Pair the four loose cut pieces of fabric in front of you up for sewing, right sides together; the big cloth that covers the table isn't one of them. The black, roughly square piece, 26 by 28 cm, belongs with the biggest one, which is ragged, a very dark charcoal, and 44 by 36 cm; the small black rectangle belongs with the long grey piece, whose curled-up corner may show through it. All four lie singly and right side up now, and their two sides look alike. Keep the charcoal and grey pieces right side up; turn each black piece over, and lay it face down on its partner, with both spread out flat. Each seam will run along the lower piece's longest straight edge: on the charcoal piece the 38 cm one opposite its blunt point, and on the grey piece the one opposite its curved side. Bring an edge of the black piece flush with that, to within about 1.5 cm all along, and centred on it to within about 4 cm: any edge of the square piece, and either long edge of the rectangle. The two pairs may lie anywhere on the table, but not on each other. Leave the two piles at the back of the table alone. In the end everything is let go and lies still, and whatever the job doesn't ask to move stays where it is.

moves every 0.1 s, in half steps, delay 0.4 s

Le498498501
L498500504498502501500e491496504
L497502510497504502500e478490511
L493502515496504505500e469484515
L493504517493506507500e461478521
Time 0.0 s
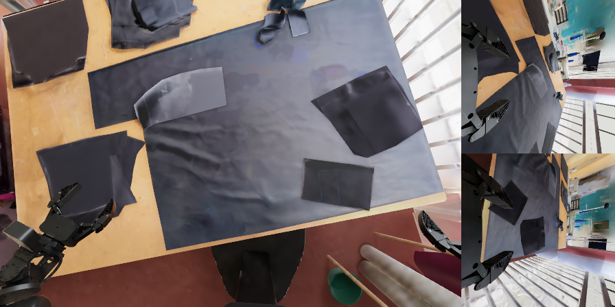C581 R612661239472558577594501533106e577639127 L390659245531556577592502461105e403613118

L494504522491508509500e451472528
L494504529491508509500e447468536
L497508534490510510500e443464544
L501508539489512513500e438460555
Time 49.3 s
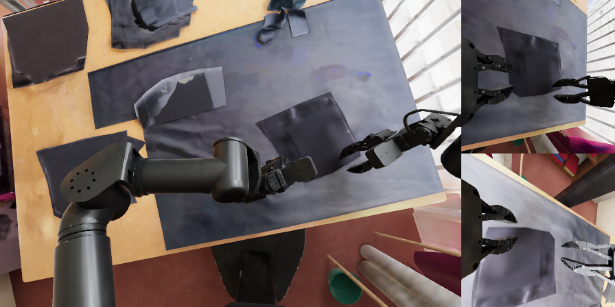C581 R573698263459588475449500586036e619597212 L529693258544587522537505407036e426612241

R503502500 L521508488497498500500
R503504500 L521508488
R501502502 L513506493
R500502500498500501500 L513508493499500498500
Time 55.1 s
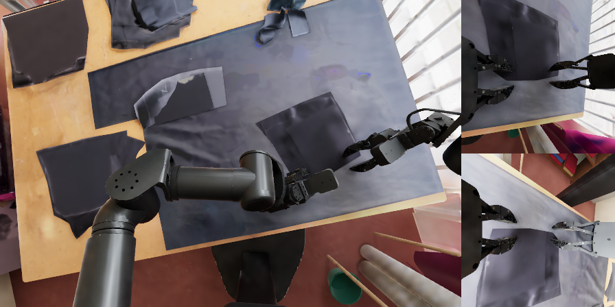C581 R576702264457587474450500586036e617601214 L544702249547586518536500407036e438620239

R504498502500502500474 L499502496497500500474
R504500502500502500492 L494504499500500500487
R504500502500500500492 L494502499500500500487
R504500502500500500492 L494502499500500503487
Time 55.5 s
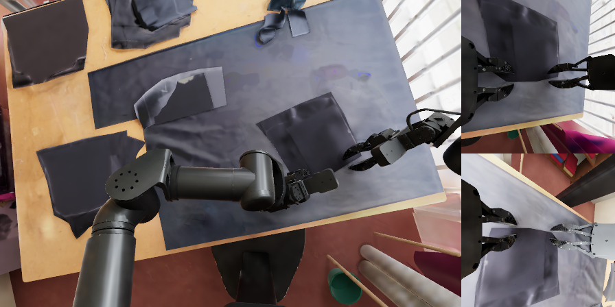C581 R575702264456586474449500586018e617600214 L544702249547586518536500407020e438620239

L494502499
L494502499
L494502499
L494502499
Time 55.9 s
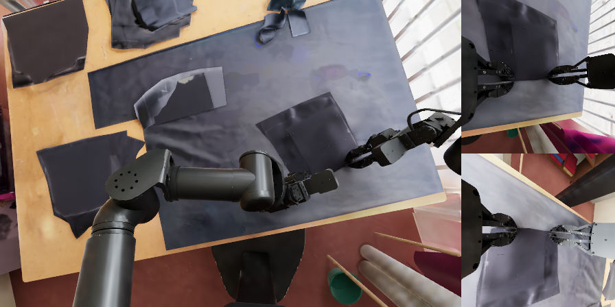C581 R576701264456586474449500586009e617600214 L545702249548586518536499407014e438620239

L494500499500500500523
L494498499500500500523
L498496501498500501520
L504494502498500501508
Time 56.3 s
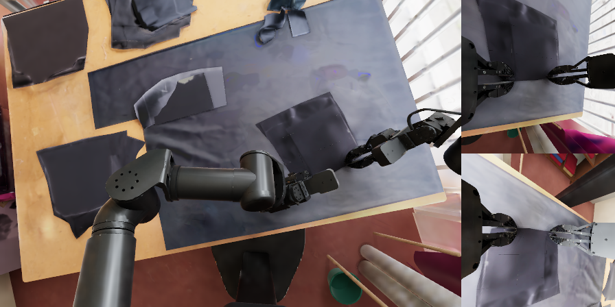C581 R576701264456586474449500586009e617600214 L545702249547586518536500407014e438620239

L507492507
L510492507
L512490506
L510492503
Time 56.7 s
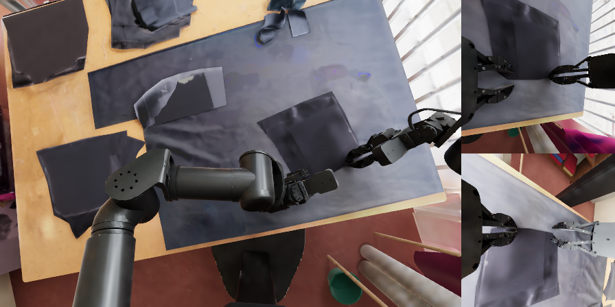C581 R576702264456586475450500587009e617600214 L544702249547587517536499407034e438620239

L507492503
L505492504
L504492502
L504492502
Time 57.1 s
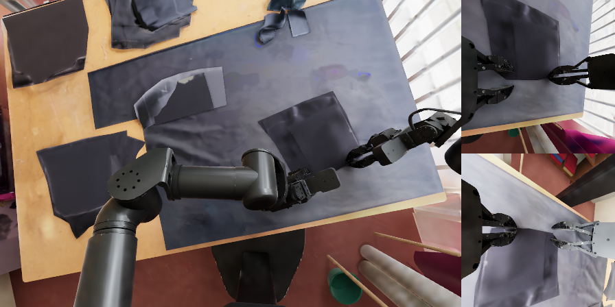C581 R576702264456586475450500587009e617600214 L545702249546587517536499407035e440619240

L503494500
L503496500
hold
hold
hold
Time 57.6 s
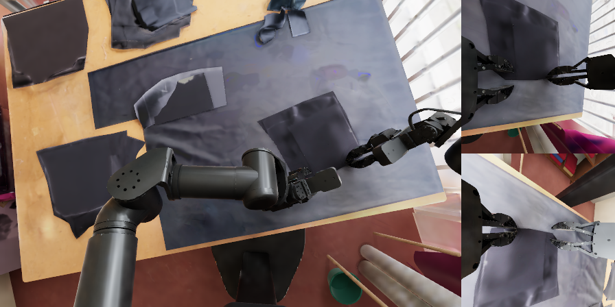C581 R576702264456586475450500586009e617600214 L546701250547587517536499407035e440619240

L504502499
L507504503500498500500
L505506504
L502508503501496502500
L505508504
L506506501
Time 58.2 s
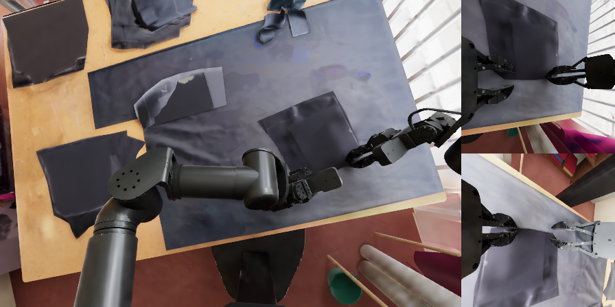C581 R576702264456586475450500586009e617600214 L546701250547587518537499407035e440619240

L502508503
L501510502500498500500
L500514500
L500500500
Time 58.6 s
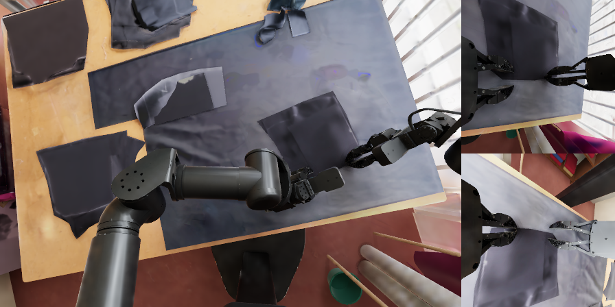C581 R576702264456586475450500586009e617600214 L547702250546587519538500408035e442620240

L500500500
hold
hold
hold
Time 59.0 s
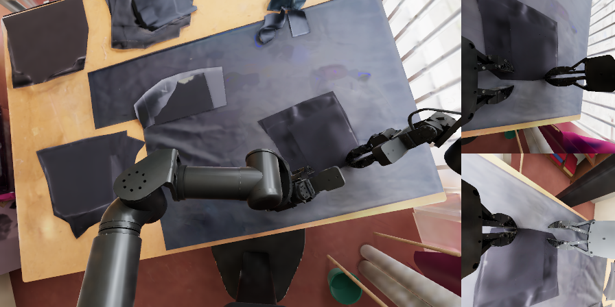C581 R576702264456586475450500586009e617600214 L548702251547586519539499408035e442620239

L498502501500500500465
L498502501500500500465
L497504500500500500475
L497502500500500500492
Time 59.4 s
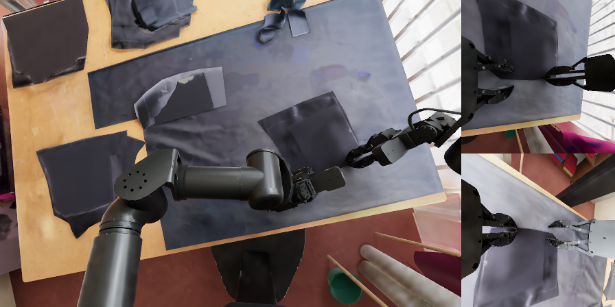C581 R576702264456586475450500586009e617600214 L548702250547586519539499408035e443620239

L499502498500500500492
L499502498500500500492
hold
hold
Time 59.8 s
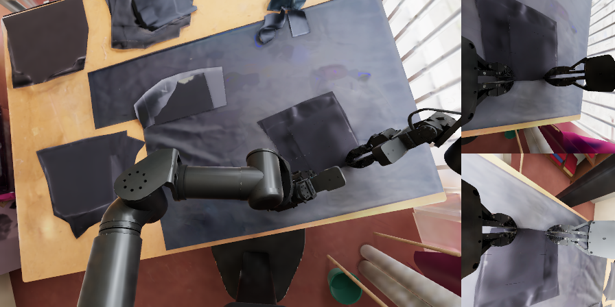C581 R576702264456586475450500586009e617600214 L548702251547586519539499408009e442620240

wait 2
R484462502494496502492 L485460496497494500492
R468426504487492507492 L473418493493488500492
R463406514490492507492 L471396501493486497492
R467406512491494504492 L474394502494486495492
R463404510491492501492 L473396500495486494492
R464404511492490499492 L473396500495486494492
R457404512493488497492 L469400498495484494492
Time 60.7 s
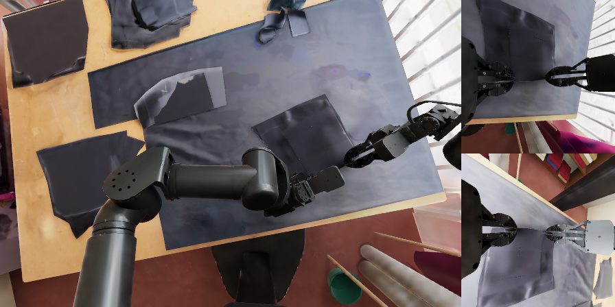C581 R570690263454582466446505584009e617597216 L543690249545587518545495411009e437618240

R452406512493488497492 L466402497495482494492
R447408512496484498492 L462406495495480494492
R444412511498482497492 L462408495498480494492
R438414510498480497492 L461410494498478494492
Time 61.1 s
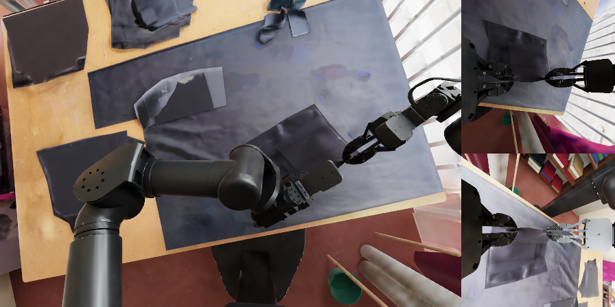C581 R564673264456579458441511580009e616592218 L537673247546587518553490416009e429613241

R437414511498480497492 L458412493498478494492
R434416511498478497492e448448548 L458414493498478494492e453440500
R433418509498476497492e441444548 L458414493499476496492e453428500
R435420510498476494492 L458412496502476496492
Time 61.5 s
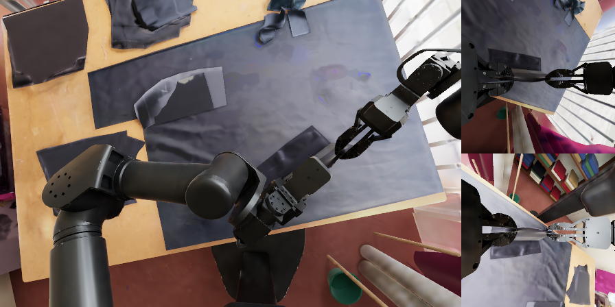C581 R551654266464578448432516571009e611585225 L528653245545587522566484427009e419607241

R434420508499476496492 L459414495501478494492
R460450507500486497492 L477446499501488494492e473454493
R486482505e485482506 L495478504e487466499
L501492504
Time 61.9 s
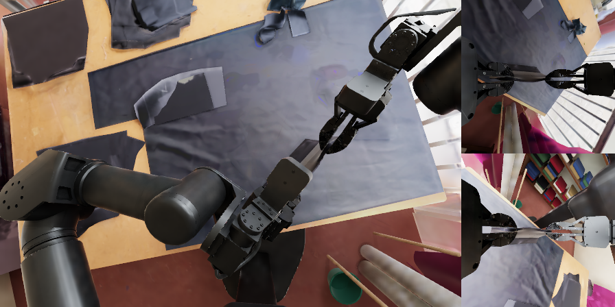C581 R538637267476577441422520559009e601577234 L518637243543586527577480440009e411597240

L503494500
L503496500
L503496500
hold
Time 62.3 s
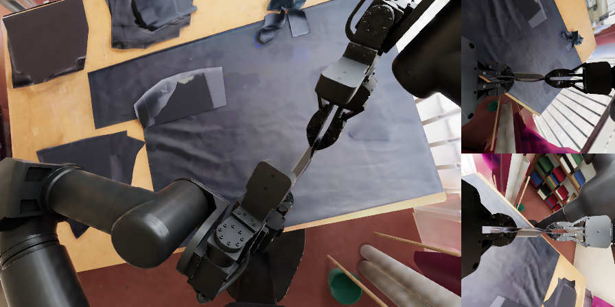C581 R533631268480577440419521554009e595573237 L515631243543585529580479444009e406592239

hold
hold
hold
hold
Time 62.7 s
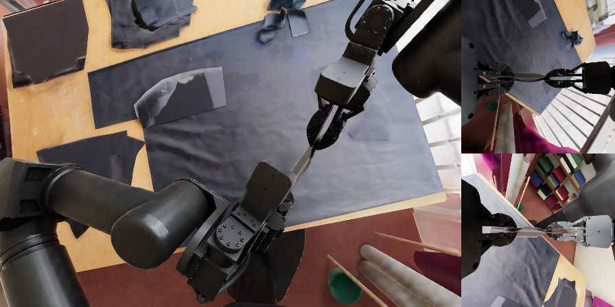C581 R533631268480577440419521554009e594573238 L515630243543585530580479444009e406592239

hold
hold
R492508506501500502492 L492508506501500502492
R485514513502500503492 L483516510502500503492
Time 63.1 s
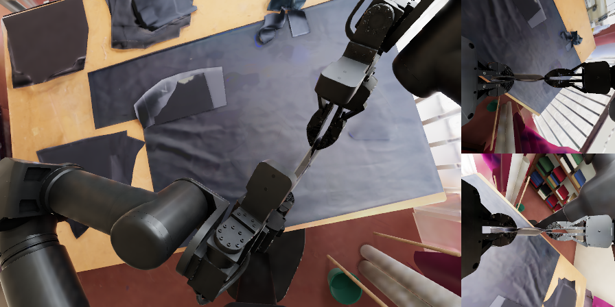C581 R533631268480577440419521554009e594573238 L515630243543585530580479444009e406591239

R482520516502502503492 L478520514504500505492e477472489
R482520516502502503492e480494510 L478520511e477464489
R483520515502500503492e478492511 L475518513504498505492
R491516511 L479516512504498505492
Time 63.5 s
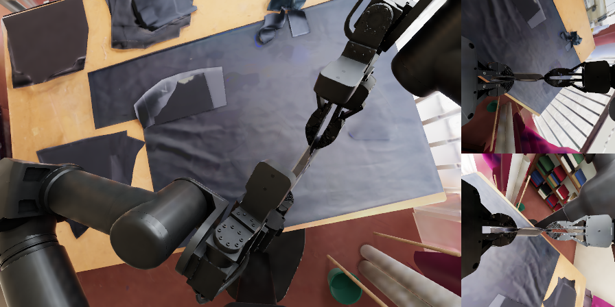C581 R531632269479578440418520554009e593573238 L514631244543585531580480444009e405590239

R489514513501502502492 L479514512
R485514516502502503492 L475514513502500506492e482474489
R480514517e475496510 L472514516502500506492e482470489
R480512517502500503492e473492510 L473512517502500506492
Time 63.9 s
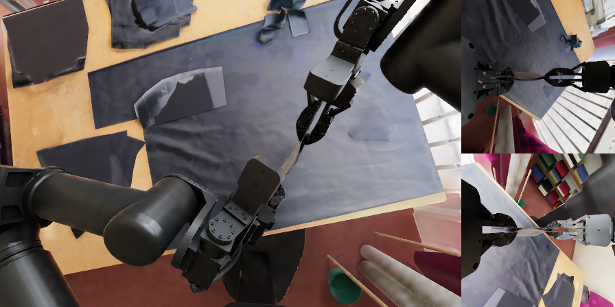C581 R528635272477578442418517555009e589573240 L511634246541585532581482444009e401587237

R484512519 L474512519
R489510515503502500492 L479510515502500503492
R488510514 L478510514
R485510516503502500492 L476510515501500504492
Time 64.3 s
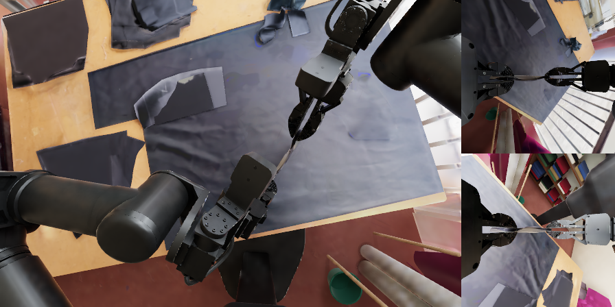C581 R523637274474578442418514555009e586574242 L506636248539586533581486443009e398584235

R480510517504502502492 L472510516502498506492e485484486
R481510519 L472510516e485484486
R481512519502500503492e470504510 L472510516504500505492
R485510513e476500508 L475510513
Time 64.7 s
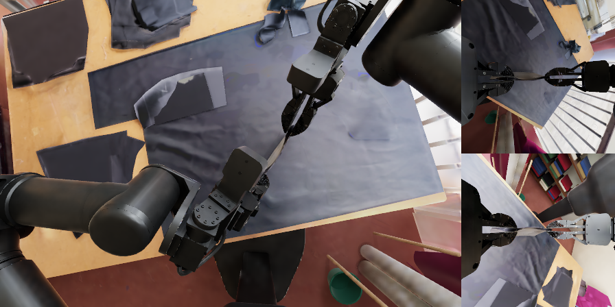C581 R520639277473578444418512556009e581574244 L503638251537586534581488443009e395583232

R491512514502502499492 L479510515
R486512518503502500492 L475512516501498504492
R485516516502502503492 L473514514502498506492
R485514513 L475514513
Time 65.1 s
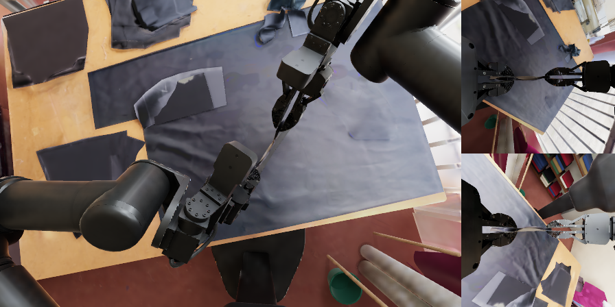C581 R515640281470578445418508557009e576576245 L498639254535586536581491442009e393581230

R488512514503502500492 L478514514501500504492
R488510511 L478514511
R493510510501500502492 L483510507
R494512509 L485512506500498503492
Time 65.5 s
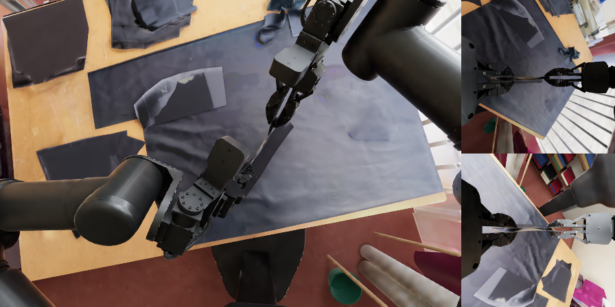C581 R511642284468579447418506558009e572577246 L494641258533586538582494443009e391581228

R496514508 L487514507
R496514505503502500492 L486516505501500504492
R496512505e496502501 L486514505
R501510504 L488512504
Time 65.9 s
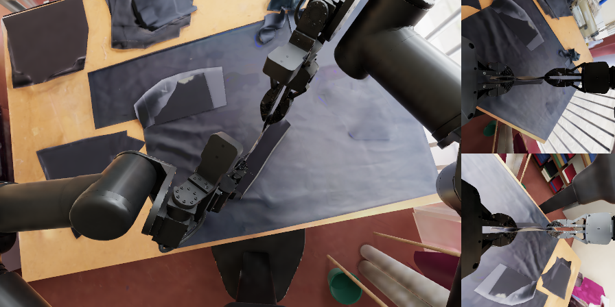C581 R508644286467579448419504558009e568580247 L491642260532587538582495442009e389582226

R499510506 L489510505
R501510504 L490510503
R501510504500502500492 L490510503500500503492
R501510504 L490512503
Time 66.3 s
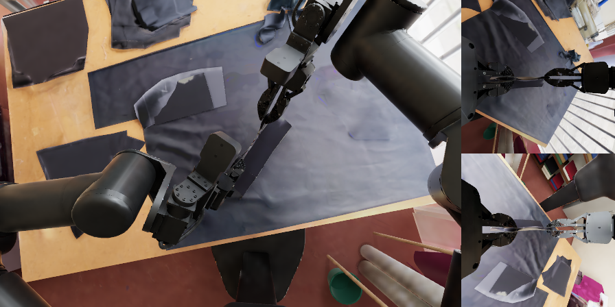C581 R506646287466579449419502559009e567581247 L489644261531587539582497442009e389582226

R501508504 L490512503
R500508503 L491510501500498503492
R500508503500500500492 L491510501
R501510504 L491510501
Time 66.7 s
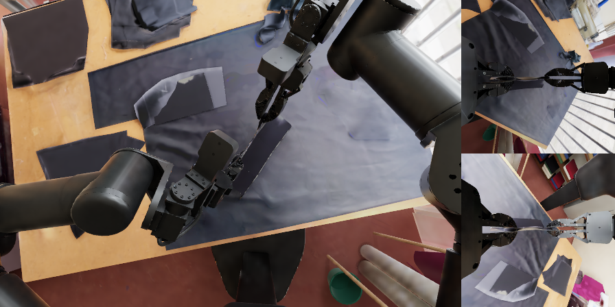C581 R505647288465579450419502559009e564583248 L488645262531587540582498442009e388583225

R501510504500500500492 L490510503500500503492
R500510503 L490510503
R501508504502502499492 L490510503
R501508504 L491510501
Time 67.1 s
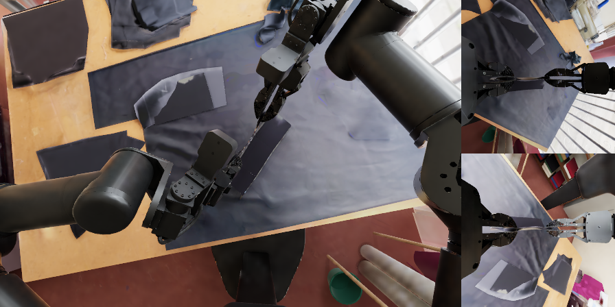C581 R504648289465579450419501559009e563584248 L487646263530587540582498443009e388583225

R504506502 L493508500
R506504501 L494506499
R507504500 L496506498
R507504500 L496504498
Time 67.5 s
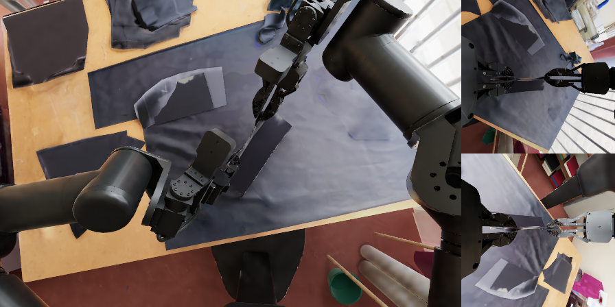C581 R503649289464579451420500560009e562585248 L486647263529587540582499442009e387583225

R507504500 L496504498
R506504501 L497504500
R506504501 L497502500
R504502502
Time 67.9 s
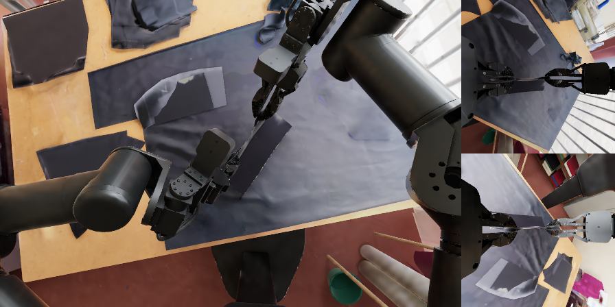C581 R503649289464579451420500560009e562585248 L486648263529587540582499443009e387584224

R504502502
hold
hold
hold
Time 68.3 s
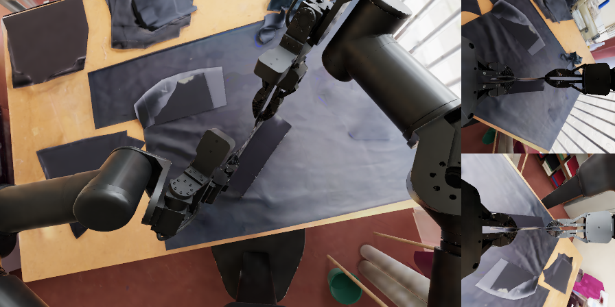C581 R503649289464579451420501560009e562585248 L485648263529587540582499443009e387584224

hold
hold
hold
hold
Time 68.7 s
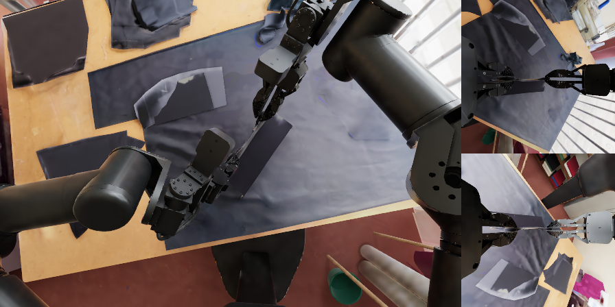C581 R503649289464579451420501560009e562585248 L485648264529587540582499443009e387584224

hold
hold
hold
hold
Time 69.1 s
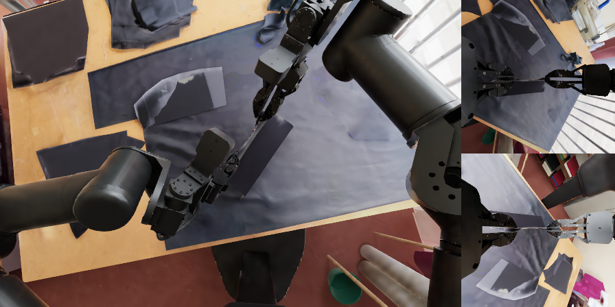C581 R503649289464579451420501560009e562585248 L485648264529587540582499443009e387584224

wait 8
R504480499501500502528
R509460499501500502528
R527442486501510502523
R535438467500520503509
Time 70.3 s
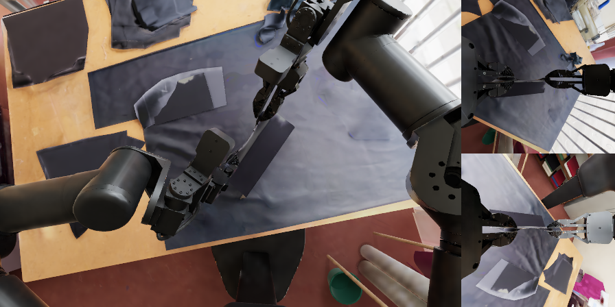C581 R503649289464579451420501560009e563584248 L485648264529587540582499443009e387584224

R556434454500526500500
R560434447500526500500
R560432444500528500500
R559434445500528500500
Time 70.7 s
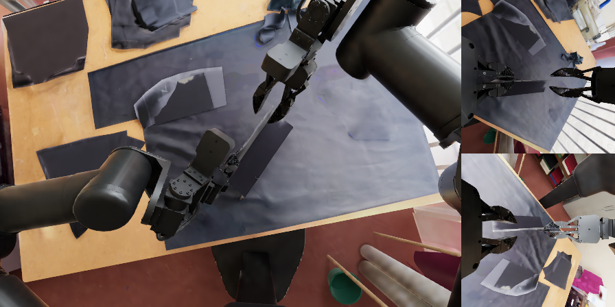C581 R508641287459579454425500567035e575575244 L485648263529587539582499443009e387584224

R559434445501528502500
R557434446501530502500
R531458465501516502500
R504482485
